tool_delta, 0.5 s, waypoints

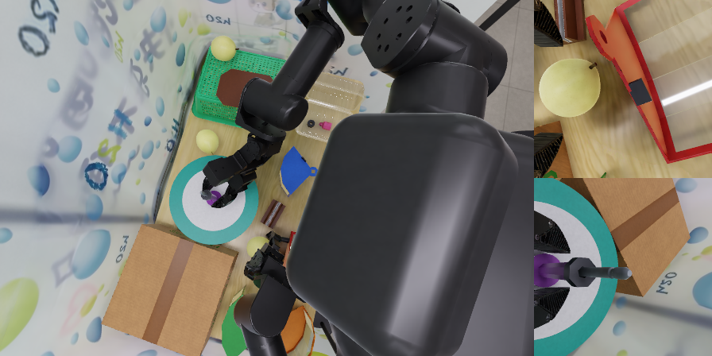R -152 774 71, -60 68 -41, -57 -1 82, 39. L -22 896 -87, -17 98 12, -58 0 -82, 92. Camera 973, 0 99 16, 100 0 0

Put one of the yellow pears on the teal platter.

R500500500500500500501 L503498548501500500501
